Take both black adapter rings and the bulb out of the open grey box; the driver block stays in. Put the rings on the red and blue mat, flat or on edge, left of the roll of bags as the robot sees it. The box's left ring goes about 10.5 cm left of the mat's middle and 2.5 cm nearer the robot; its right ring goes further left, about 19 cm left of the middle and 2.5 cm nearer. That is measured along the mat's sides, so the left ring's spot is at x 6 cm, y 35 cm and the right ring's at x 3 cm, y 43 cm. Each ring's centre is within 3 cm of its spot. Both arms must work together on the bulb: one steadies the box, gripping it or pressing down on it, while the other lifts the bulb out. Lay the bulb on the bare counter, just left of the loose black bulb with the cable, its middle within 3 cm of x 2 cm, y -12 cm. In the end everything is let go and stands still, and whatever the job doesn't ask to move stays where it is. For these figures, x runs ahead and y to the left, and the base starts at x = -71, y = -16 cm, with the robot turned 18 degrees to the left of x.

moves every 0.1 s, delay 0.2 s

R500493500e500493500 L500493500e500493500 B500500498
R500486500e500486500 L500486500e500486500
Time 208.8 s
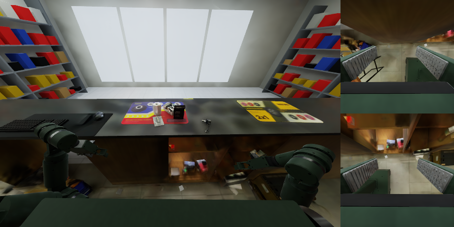C536 R608648318498595532600501501086e616635269 L388648334497596528600502502086e385631279 E500536

R500484501e499483493 L500484501e501482495
R500483499e499481493 L500483499e501481495
R500483500e499482497 L500483499e500482498
R500483502e498481492 L500483501e501481494
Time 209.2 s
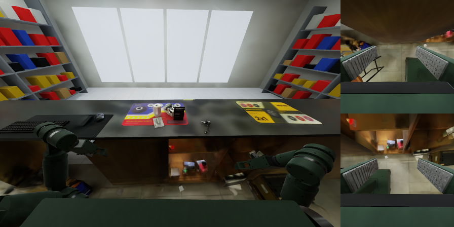C536 R607648320498595531600501501086e614636272 L387648336497596528600502502086e383632282 E500536

R500482499e498480493 L500482500e501480495
R500483499e499481496 L500483500e500481497
R500483501e498481490 L499483501e501481493
R500482499e498480491 L499482499e501480494
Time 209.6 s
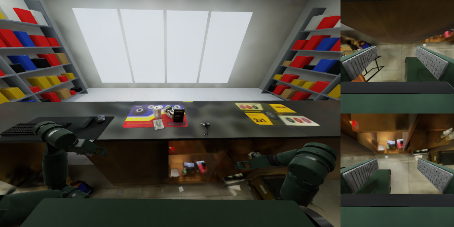C536 R609647319499595532600501500086e616635272 L389647338498596528600502500086e385631285 E500536

R499483500e499481495 L500483499e501481496
R500484502e498481489 L500484501e502481492
R500482499e498480490 L500482500e501479493
R500482499e499480494 L500482499e500480496
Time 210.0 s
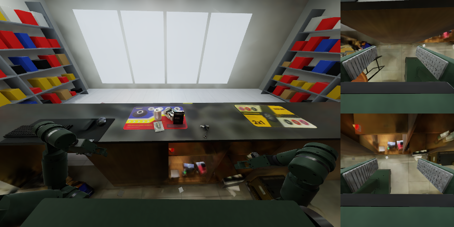C536 R610644318498595532600501502086e618633271 L390644334497596528600502502086e386628280 E500536

R500483501e498481488 L500483501e501480491
R500486499e498482488 L500485500e502482492
R500493500e498490492 L500492499e501490494
R500498501e498495490 Le501495492
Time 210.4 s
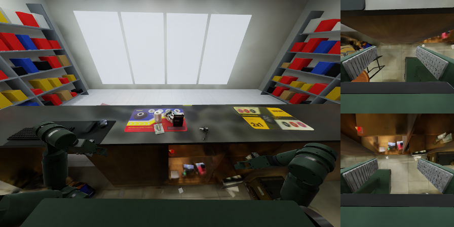C536 R611645317499595531600501500086e618634270 L391645337498596528600502500086e386629283 E500536

Re498496488 Le502496491
Re497496488 Le502496491
Re497496488 Le501496491
Re498496488 Le501496491
Re498496488 Le502496491
Re497496488 Le502496491
Re497496488 Le501496491
B504497500
B508495500
B512492500
B515490500
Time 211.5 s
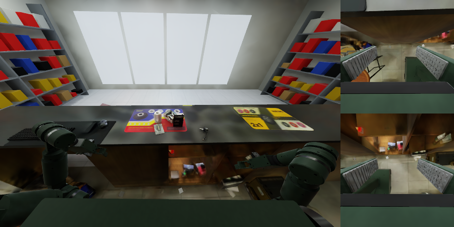C536 R611646317499595532600501500086e619634271 L391645337498596528600502500086e387630285 E500536

B516489500
B516489500
B516489500
B516490500
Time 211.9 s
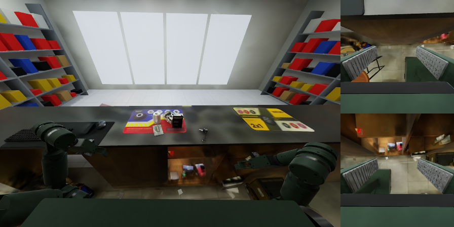C536 R609647320498595531600501501086e617635273 L388647336497596528600502502086e385631283 E500536

B516490500
B516490500
B516489500
B516489500
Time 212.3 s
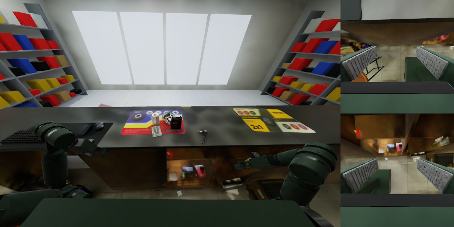C536 R610646319498595531600501502086e618634273 L390645334497596528600502502086e387630281 E500536

B516489500
B516489500
B516490500
B516490500
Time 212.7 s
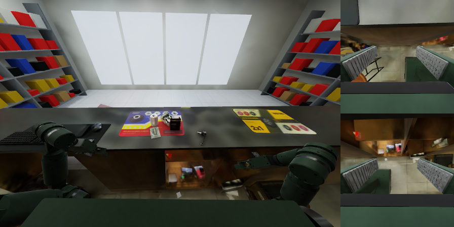C535 R610644320498595532600501501086e618632273 L390644337497596528600502501086e386628284 E500536

B516490500
B516489500
B516489500
B516489500
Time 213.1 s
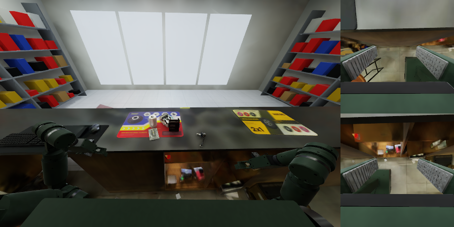C535 R611646320498595532600501501086e619634274 L391646338497596528600502501086e387630285 E500536

B516489500
B516489500
B516489500
B516490500
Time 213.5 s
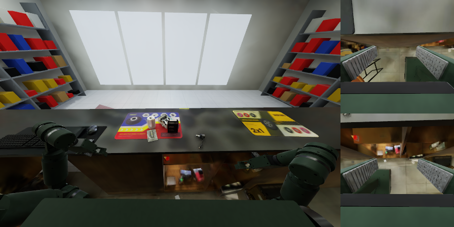C536 R609646316499595532600501500086e616634269 L389646335498596528600502500086e385630282 E500536

B516490500
B516490500
B516489500
B516489500
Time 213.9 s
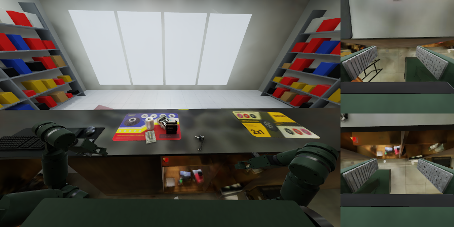C535 R608646320499595532600501500086e615635273 L388646340498596528600502500086e384630287 E500536

B516489500
B516489500
B516490500
B516490500
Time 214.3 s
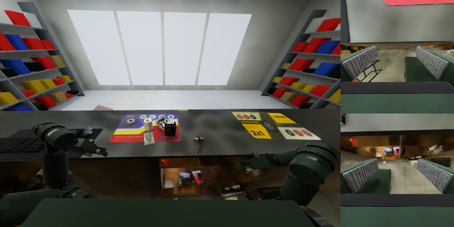C536 R609648320498595531600501501086e617636274 L389648337497596528600502501086e385632284 E500536

B516490500
B516489500
B516489500
B516489500
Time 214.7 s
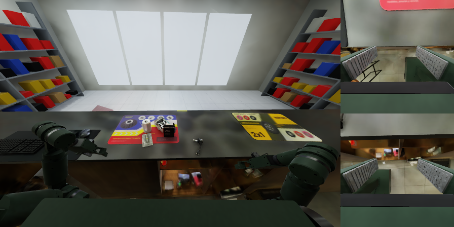C536 R609647322498595531600501501086e617635275 L389647338497596528600502502086e385631285 E500536

B516489500
B516489500
B516489500
B516490500
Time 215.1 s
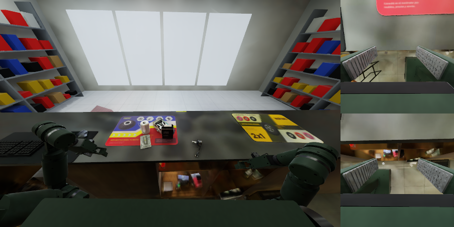C536 R609650319498595532600501501086e617638272 L389650336497596528600502501086e385634283 E500536

B516490500
B516490500
B516489500
B516489500
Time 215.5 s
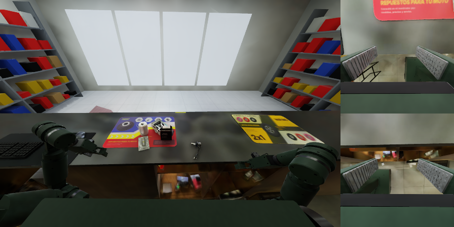C536 R613646317498595532600501501086e621634270 L393646334497596528600502501086e389630281 E500536

B516489500
B516489500
B516490500
B516490500
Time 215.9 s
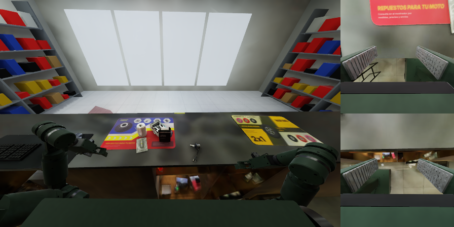C536 R611646319498595532600501501086e619635273 L391646336497596528600502501086e387630284 E500536

B516490500
B516489500
B516489500
B516489500
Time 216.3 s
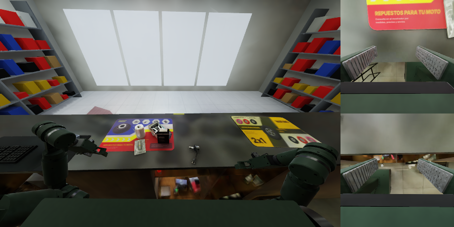C536 R610646318498595531600501501086e618634272 L390646335497596528600502502086e387630282 E500536

B516489500
B516489500
B516489500
B516490500
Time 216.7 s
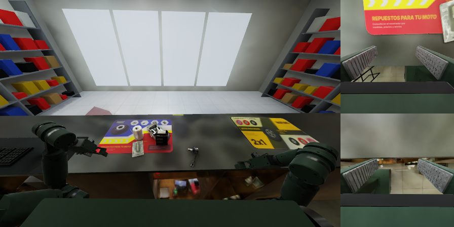C536 R609645320499595532600501500086e616633273 L389645338497596528600502501086e385629285 E500536

B516490500
B516490500
B516489500
B516489500
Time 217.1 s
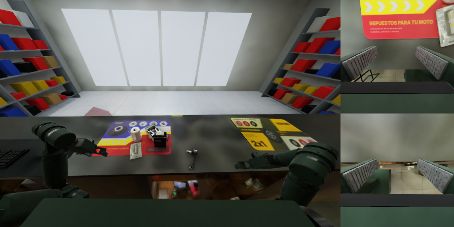C536 R611649318499595532600501500086e618637272 L391649337497596528600502501086e387633284 E500536

B516489500
B516489500
B516489500
B516490500
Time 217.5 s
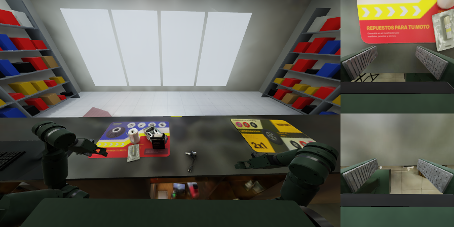C536 R610645320498595532600501501086e618634274 L390645337497596528600502501086e387629284 E500536

B516490500
B516490500
B516489500
B516489500
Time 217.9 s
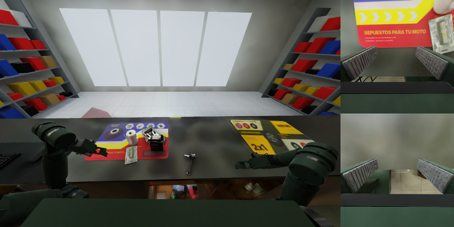C536 R613644318499595532600501500086e620632271 L393643337498596528600502500086e389628285 E500536

B516489500
B516489500
B516489500
B516489500
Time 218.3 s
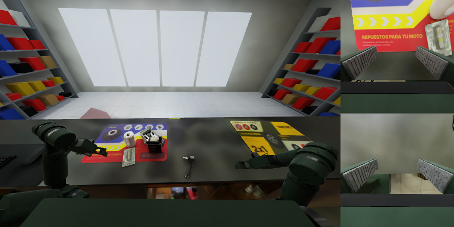C536 R608647322498595531600501501086e616636275 L388647338497596528600502502086e384631285 E500536

B512492500
B508495500
hold
hold
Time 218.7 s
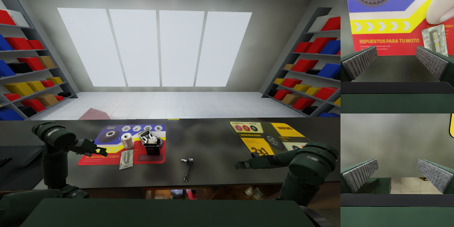C536 R612649322498595531600501501086e620637276 L392648338497596528600502502086e389633285 E500536

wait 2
L508496503501498500500
L517491507501496500500
L529484512502494499490
L539479516503492499490
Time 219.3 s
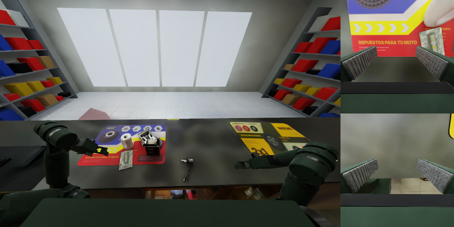C536 R612649322498595531600501501086e620637275 L395647339496596528600502505086e393631288 E500536

L546475519503491499485
L550473521503490499493
L551476524504489499489
L551479526504489499492
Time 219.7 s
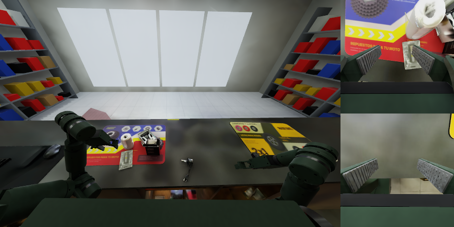C536 R612649322498595531600501501086e620637275 L415637347493595532598500521069e407624297 E500536

L550485530503489499490
L548490534503488500500
L545497537504488500494
L543502539504488499500
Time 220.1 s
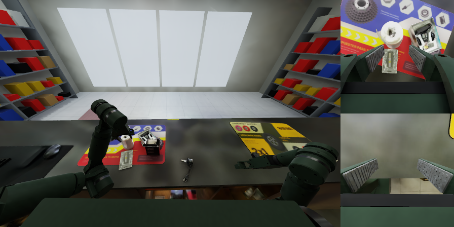C536 R612649322498595531600501501086e620637275 L439630363487592536591497541056e425613303 E500536

L541506540503488499494
L539509542503489499500
L532511535502490500495
L526511528502492500500e508474509
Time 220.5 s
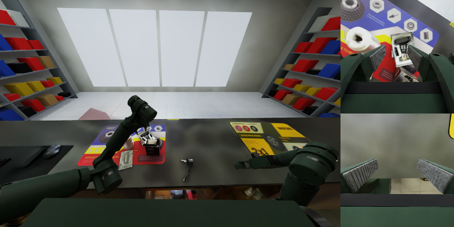C536 R612649322498595531600501501086e620637275 L456634380482591538583493555050e434605305 E500536

L514514514501496500500e497490507
L501515503
L500509500
hold
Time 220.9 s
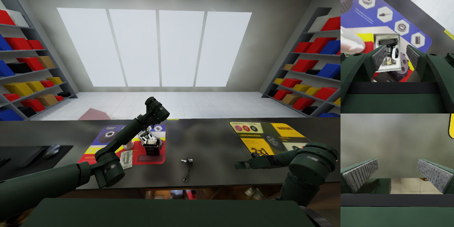C536 R612649322498595531600501501086e620637275 L463640387480590538579492561048e437599307 E500536

hold
hold
L498506500501500500465
L497511501501500500465
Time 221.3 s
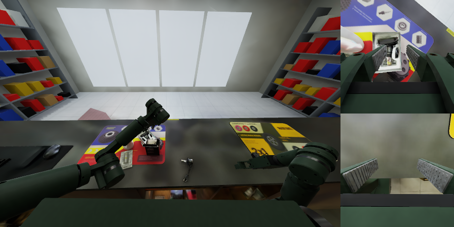C536 R612649322498595531600501501086e620637275 L462640387479590538579492561048e437600307 E500536

L499507500500500500477
hold
L499506500500500500506e494501503
L498511501e491503503
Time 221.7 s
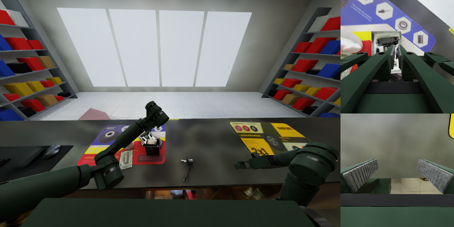C536 R612649322498595531600501501086e620637275 L462644387480590538579492561011e435602306 E500536

L497507501
L498506500
L499509500
L499506500
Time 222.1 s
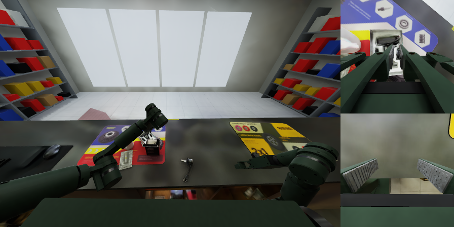C536 R612649322498595531600501501086e620637275 L461647388480590538579492561011e433604306 E500536

L499505500
L500507500e493499503
L500507500e492499504
L499506501
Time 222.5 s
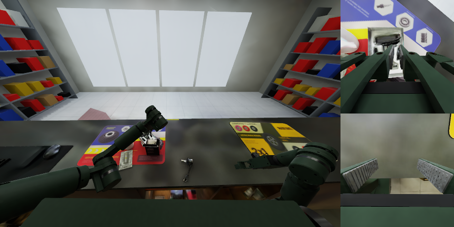C536 R612649322498595531600501501086e620637275 L461651387480590538579492561011e432605306 E500536

L500503500
L500503500
L500504500
L498503498
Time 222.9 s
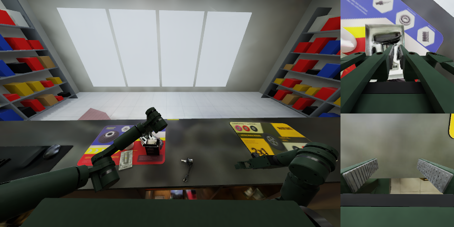C536 R612649322498595531600501501086e620637275 L461652388480590539579492561011e431606307 E500536

L497502496
L497502496e493500502
L497502496e493500503
L497501497
